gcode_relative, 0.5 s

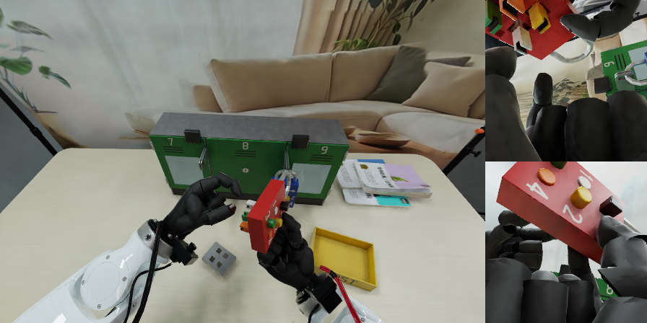R 367 -66 276, 52 1 85, -38 -89 24, 22, tips -4 -137 189, -3 -165 188, -20 -127 109, -5 -129 101, 11 -124 92. L 377 4 306, -20 -83 52, 91 -36 -23, 22, tips -22 121 189, -25 153 183, -34 122 110, -15 126 104, -3 128 97. Camera 161 -12 613, 71 1 -70, 0 -100 -1

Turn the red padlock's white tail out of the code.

T1 G91 G1 X0.0 Y0.0 Z0.0 A0.0 B0.0 C0.0 S0.0
T1 M100 (thumb) 0.9 0.3 -0.3
T2 G91 G1 X-7.6 Y-16.5 Z6.2 A-0.3 B-0.5 C-0.1 S17.0
T2 M100 (thumb) 1.6 2.2 -0.9
T2 M100 (index) 1.0 -1.4 -1.0
